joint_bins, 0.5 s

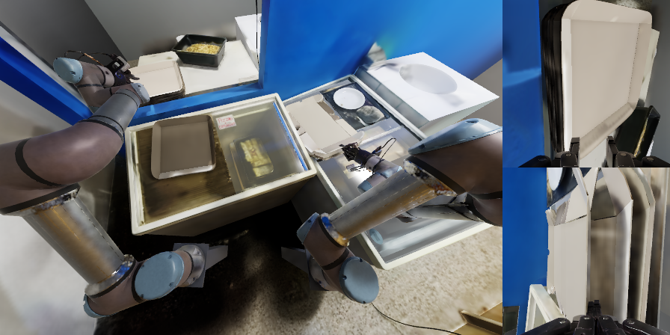R joints 36 -49 121 -184 -25 199, 614 -514 42, 82 42 -39, -32 -24 -92, 1. L joints 109 -47 62 -155 -108 87, 857 654 286, 79 -6 -61, 61 27 75, 30. Camera 99 15 749, 46 2 -89, 2 -100 -1

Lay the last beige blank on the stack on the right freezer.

128 132 127 125 128 128 0 128 128 128 128 128 128 87
